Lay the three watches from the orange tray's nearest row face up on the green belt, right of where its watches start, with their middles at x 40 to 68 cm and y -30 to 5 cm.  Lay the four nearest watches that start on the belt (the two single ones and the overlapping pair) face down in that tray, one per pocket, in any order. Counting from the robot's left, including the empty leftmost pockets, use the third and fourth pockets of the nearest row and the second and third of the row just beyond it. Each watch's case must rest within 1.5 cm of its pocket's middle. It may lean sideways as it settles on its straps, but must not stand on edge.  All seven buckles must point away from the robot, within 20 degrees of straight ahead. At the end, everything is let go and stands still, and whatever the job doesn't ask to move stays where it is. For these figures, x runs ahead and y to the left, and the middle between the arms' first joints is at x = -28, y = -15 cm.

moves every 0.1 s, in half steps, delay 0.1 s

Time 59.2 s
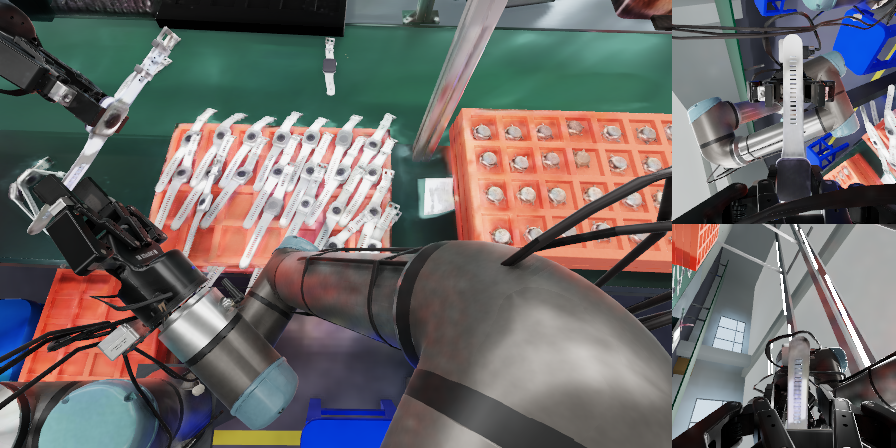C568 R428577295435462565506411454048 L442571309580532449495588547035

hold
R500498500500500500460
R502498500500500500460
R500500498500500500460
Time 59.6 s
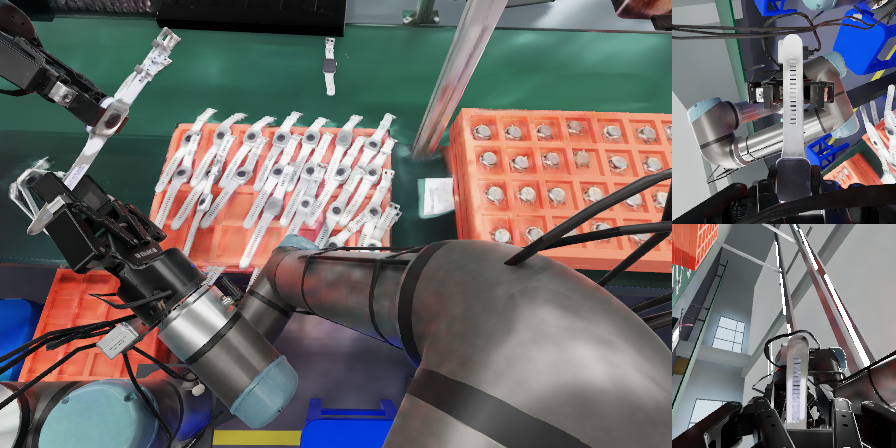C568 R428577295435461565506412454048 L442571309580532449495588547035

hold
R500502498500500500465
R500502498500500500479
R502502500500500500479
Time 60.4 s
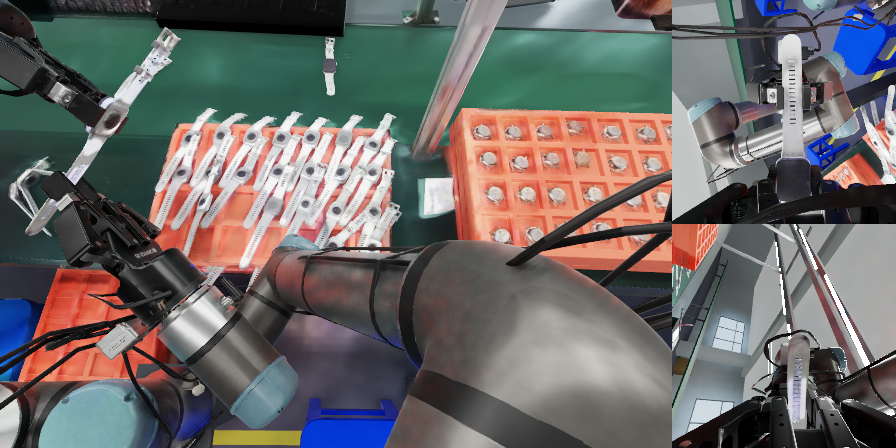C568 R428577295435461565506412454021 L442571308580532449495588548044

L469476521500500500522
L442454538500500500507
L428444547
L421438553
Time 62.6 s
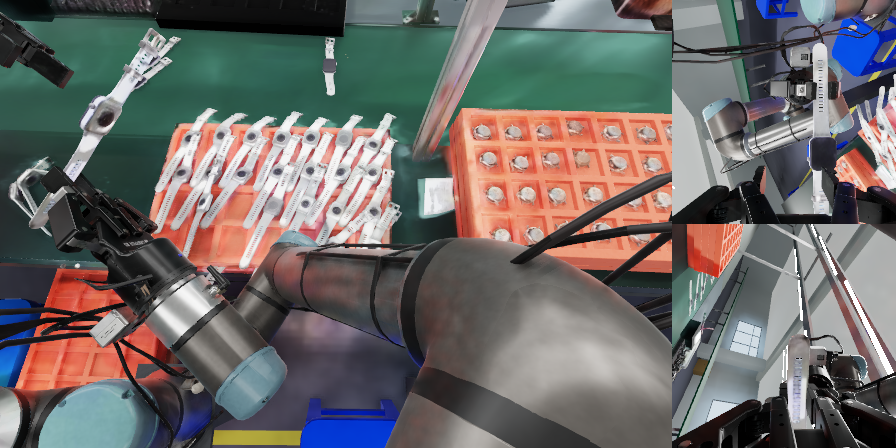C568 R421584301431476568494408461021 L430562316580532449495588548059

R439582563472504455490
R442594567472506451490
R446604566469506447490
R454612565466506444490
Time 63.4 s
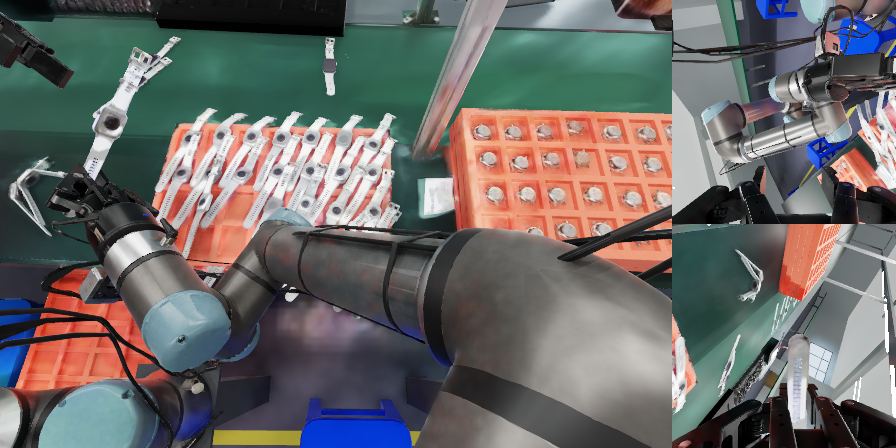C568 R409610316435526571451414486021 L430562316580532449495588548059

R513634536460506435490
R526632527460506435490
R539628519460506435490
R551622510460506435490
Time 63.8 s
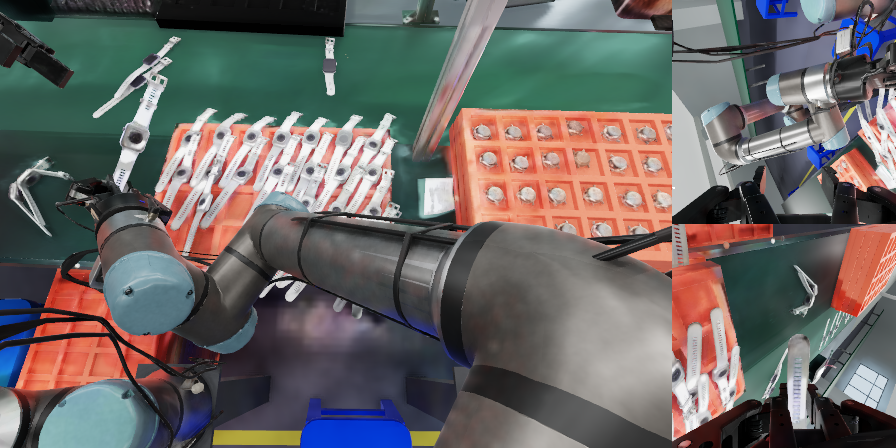C568 R411626320447554566429429501021 L430562316580532449495588548059

R564616501461506437490
R572606493461506439490
R581596486461506441490
R585584478462506442490
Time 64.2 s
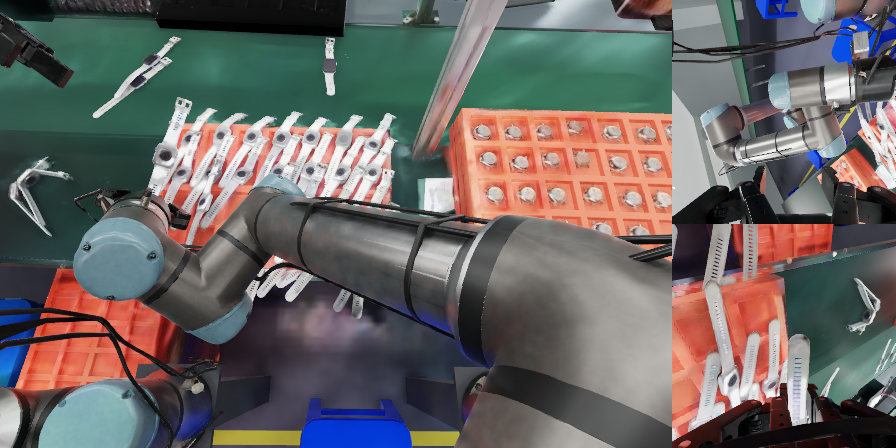C568 R418641320466576556413452513021 L430562316580532449495588548059

R589572474464506446490
R590560469465504450490
R587548468468504453490
R585538468471504457490
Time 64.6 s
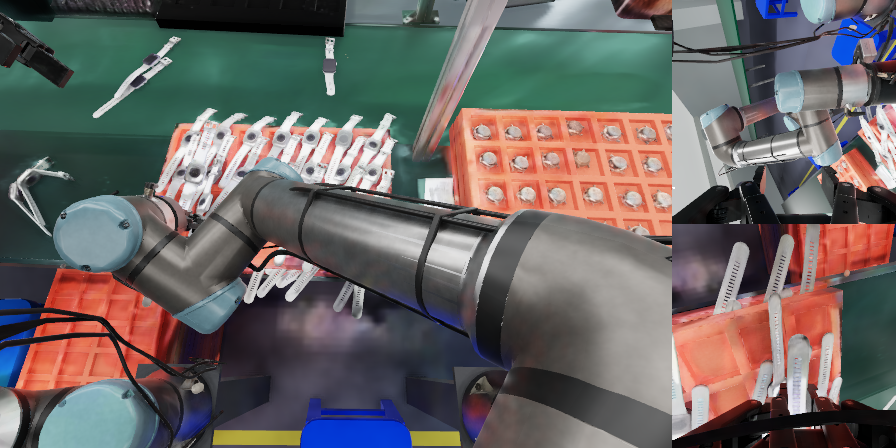C568 R429650317486589544405475521021 L430562316580532449495588548059

R578530470474504462490
R570522471479502468490
R560514475482502473490
R549508480485502478490
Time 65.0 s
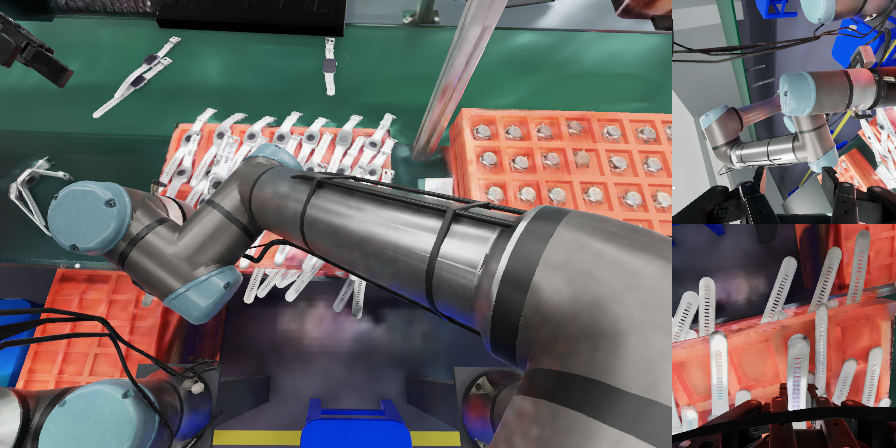C568 R438654313501594534403492524021 L430562316580532449495588548059

R534504487491500484490
R523500491494500491490
R511498496497500495490
R506496499
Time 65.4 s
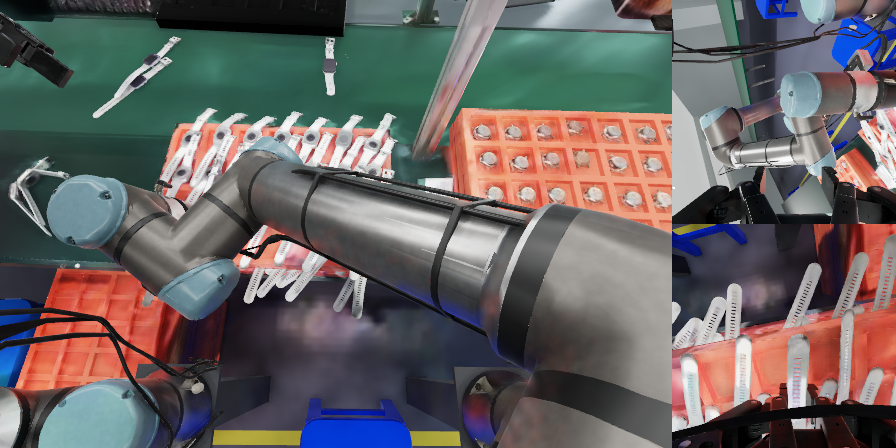C568 R442655311507595530403500524021 L430562316580532449495588548059

R502496502
R500496502
R500496502
hold
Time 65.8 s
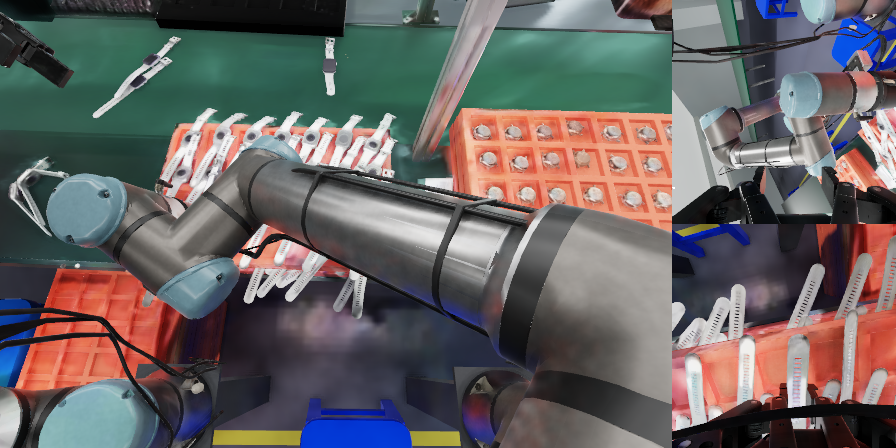C568 R442655311508595530403500524021 L430562316580532449495588548059

R500514500494500501490
R500546498483500506490
R498564498477500507490
R500560498478500504490
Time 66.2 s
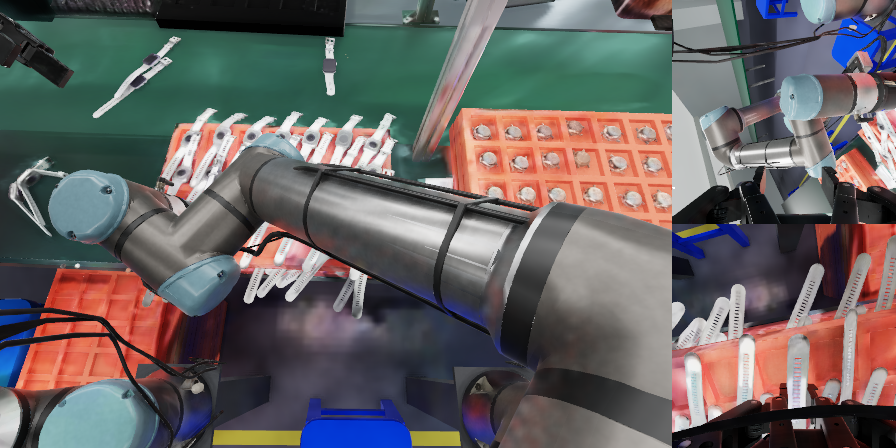C568 R442657311506596527403500524021 L430562316580532449495588548059

R499546496484500503490
R499530496490500502490
R500518498
R502512498
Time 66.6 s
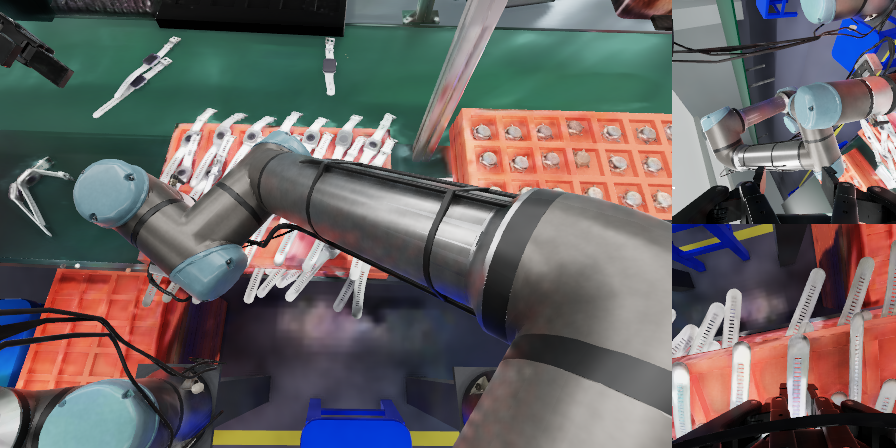C568 R442661311505598521403500524021 L430562316580532449495588548059

R502510498
R502508498
R502506498
hold
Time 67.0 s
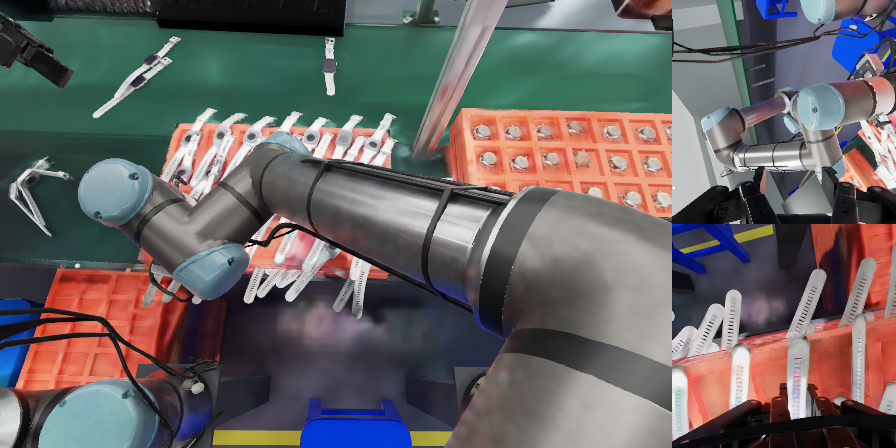C568 R442662311505598520403500524021 L430562316580532449495588548059

hold
hold
R500498500502500500514
R500496500502500500507
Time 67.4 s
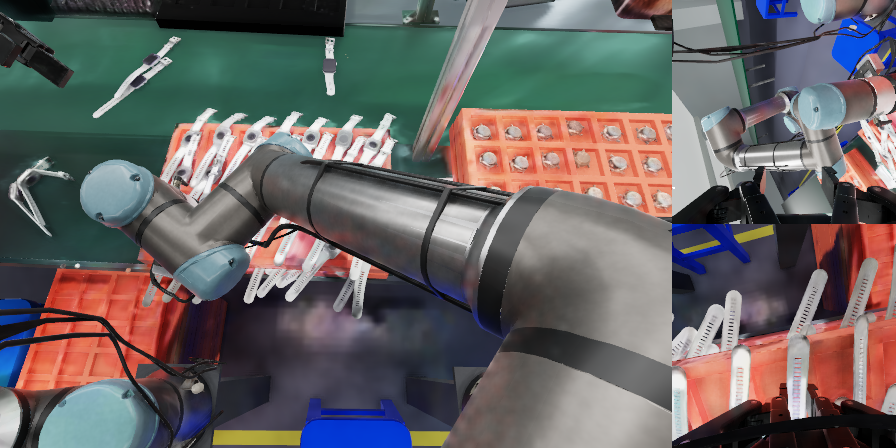C568 R442663311505598520403500524021 L430562316580532449495588548059

R500494500502500500507
R498492498500500500507
R499458494
R498426488
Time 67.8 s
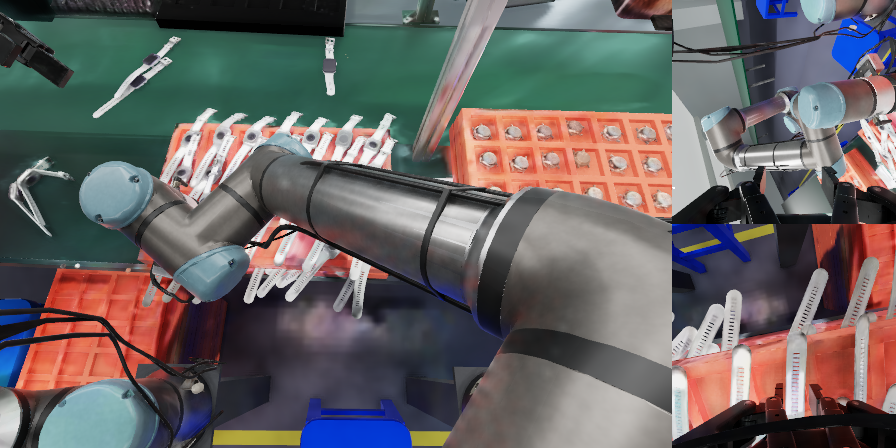C568 R442662311505598520403500524028 L430562316580532449495588548059

R497404486
R497394484
R497416486
R498442490
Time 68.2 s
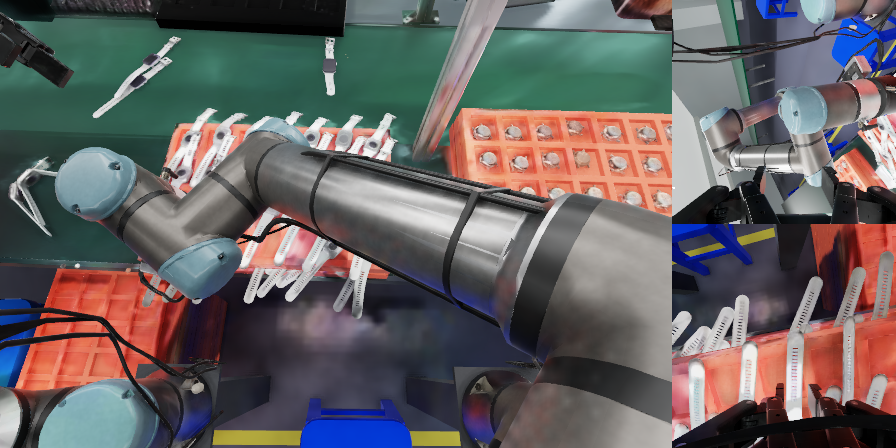C568 R442652309505598520403500524028 L430562316580532449495588548059

R499464494
R499480496
R500488498
R498492500
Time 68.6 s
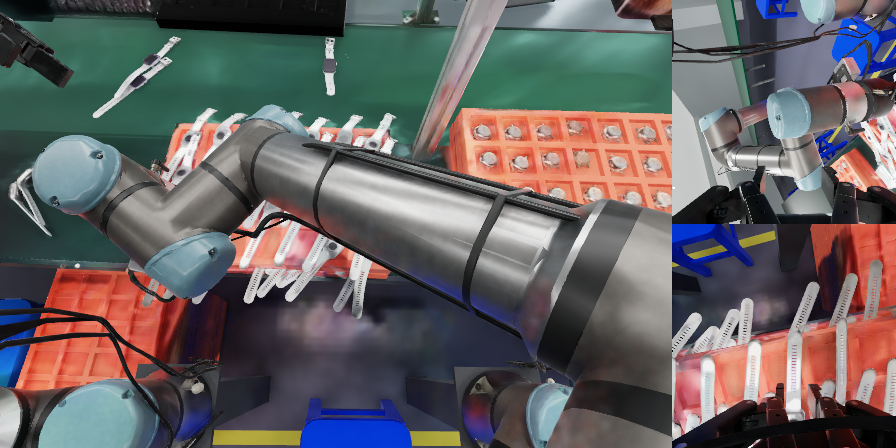C568 R442648308505598520403500524028 L430562316580532449495588548059

R498494500
hold
hold
hold
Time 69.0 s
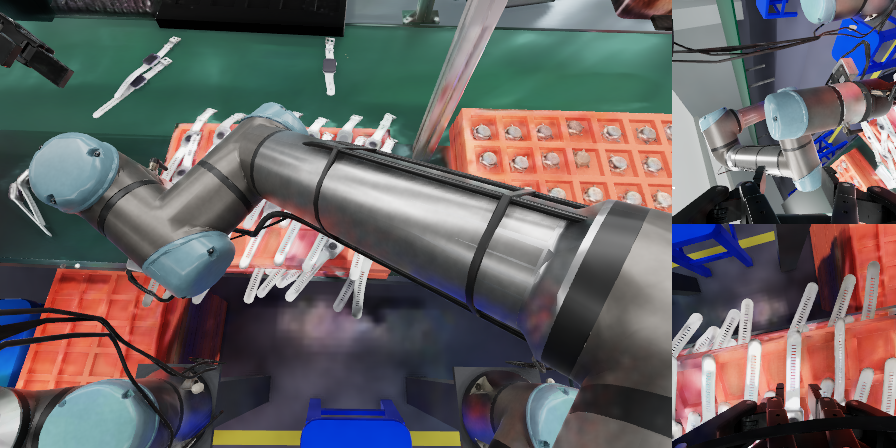C568 R442647308505598520403500524028 L430562316580532449495588548059

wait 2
R507506494502504498500
R528516478503514495500
R558532455507528493500
R592546430510542490500
R622558410516554487500
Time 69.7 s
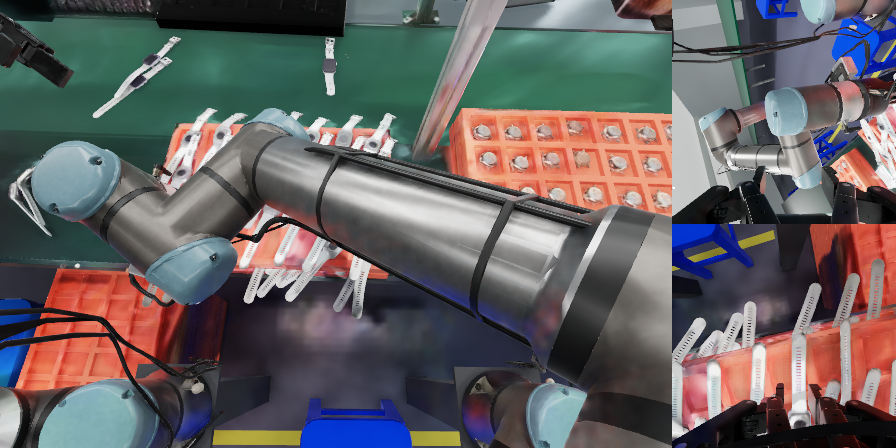C568 R446649305508597521405501531028 L430562316580532449495588548059

R646564397520562486500
R662566391523566485500
R661562398526564487500
R647554411526556489500
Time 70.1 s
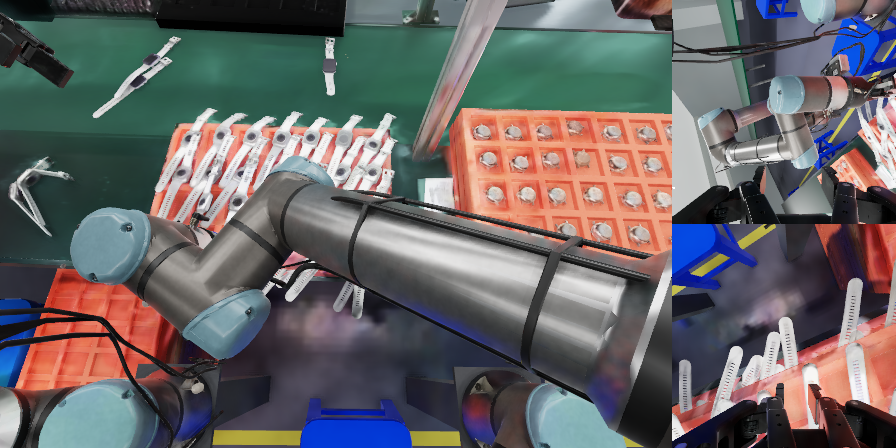C568 R463657293520595525416503555028 L430562316580532449495588548059

R617542431521544492500
R579528455515528495500
R548516474510516498500
R526508487506508499500
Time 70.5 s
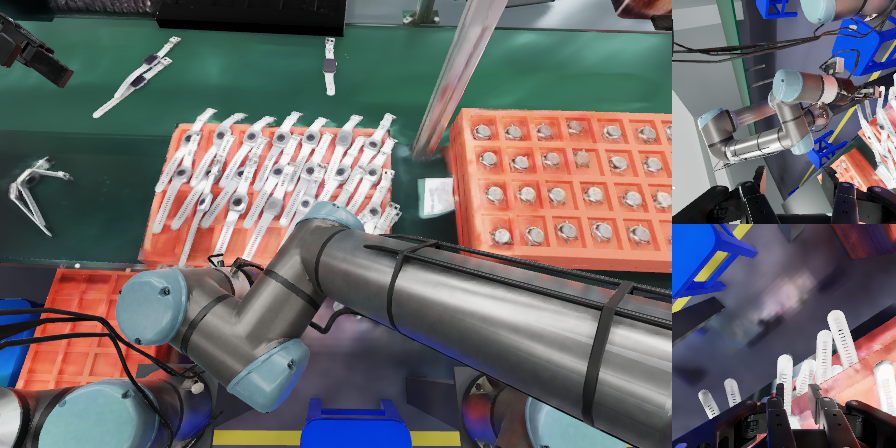C568 R476661285528592529427501568028 L430562316580532449495588548059

R513504493
R505502497
R504502497
hold
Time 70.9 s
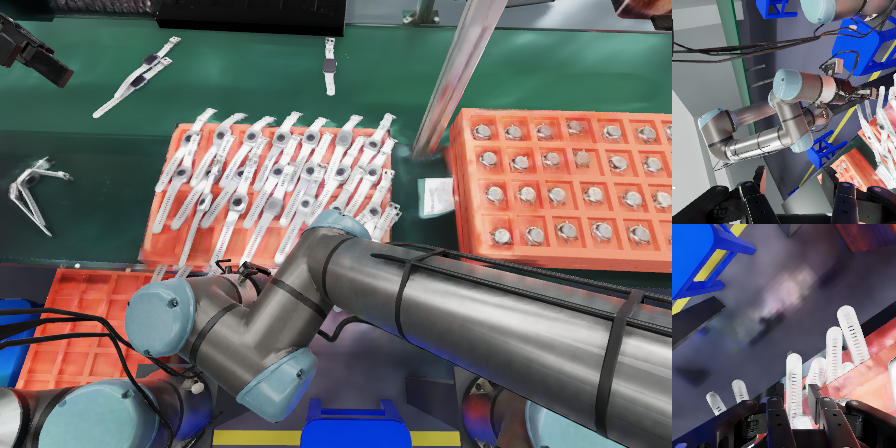C568 R477662285528591529428500570028 L430562316580532449495588548059

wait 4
R500502502498500502500
R500502502496500503500
R501504504495500505500
R503504504495500505500
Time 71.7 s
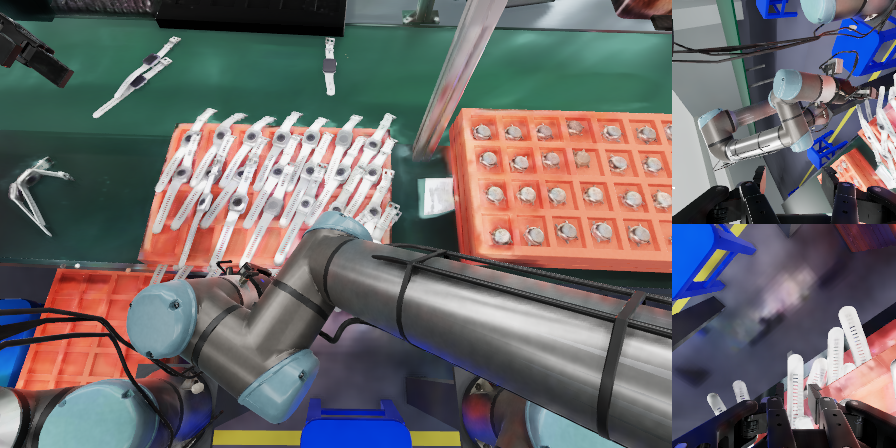C568 R478662284528592529428500570028 L430562316580532449495588548059

R503506504493500506500
R503506504493500506500
R503506504493500506500
R503506504495500505500
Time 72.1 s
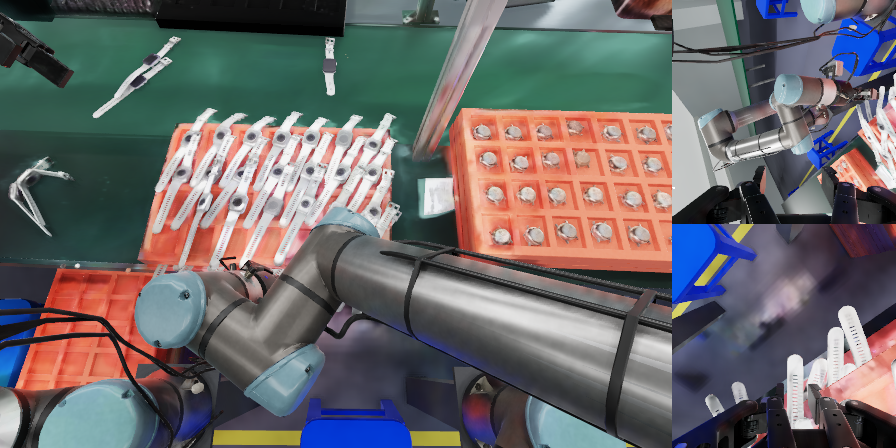C568 R478663285525593526428500569028 L430562316580532449495588548059

R503506504495500505500
R505506503495500505500
R505506503495500505500
R505506503495500505500
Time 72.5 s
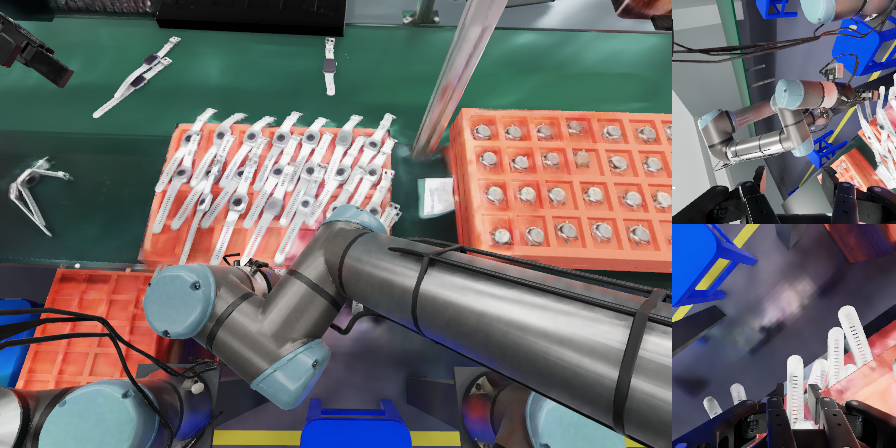C568 R478664285523594524428500569028 L430562316580532449495588548059

R503506504495500505500
R503506504495500505500
R503506504495500505500
R503506504495500505500
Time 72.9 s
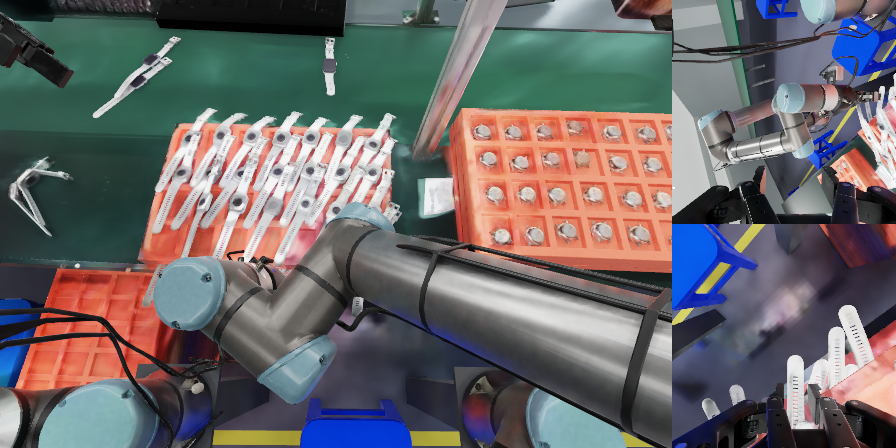C568 R479664286521595522428500569028 L430562316580532449495588548059

R503506504493500506500
R503506504493500506500
R505506503493500506500
R503506504495500505500
